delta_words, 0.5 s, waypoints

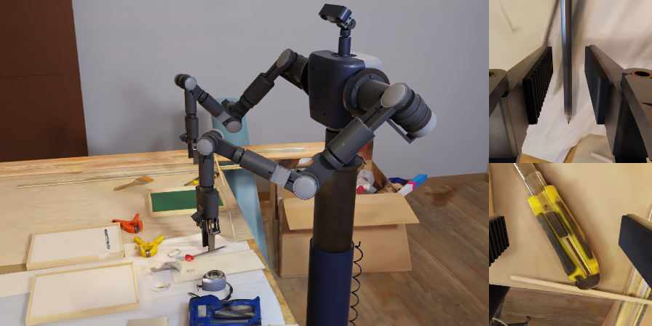R -218 773 2141, 1 100 -1, -34 2 94, 74. L -116 834 1521, 0 100 1, -61 -1 79, 24. Camera 868, 0 34 94, 100 0 0

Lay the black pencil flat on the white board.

R right 0 L left 1 down 5 near 3 tipaway 0 open 3
